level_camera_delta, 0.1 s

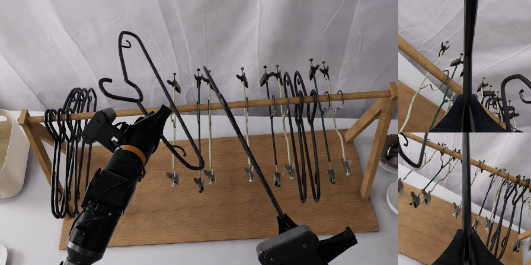R 94 632 237, -20 39 90, 91 -25 32, 4. L -141 626 458, 16 41 90, 65 -73 21, 3. Camera 1075, -6 83 56, 100 8 0

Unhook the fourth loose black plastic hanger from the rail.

R473488538510497485496 L500500500500500500497
